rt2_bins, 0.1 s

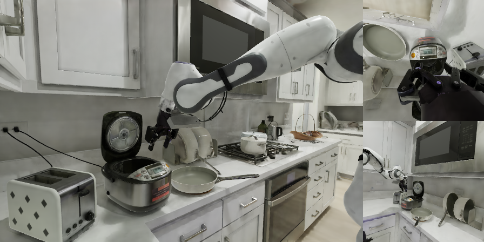R 612 233 270, 40 5 -92, -11 99 1, 70. Camera 1 592 440, 79 -61 -9, -62 -79 1

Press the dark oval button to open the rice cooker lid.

0 125 128 129 129 127 128 1
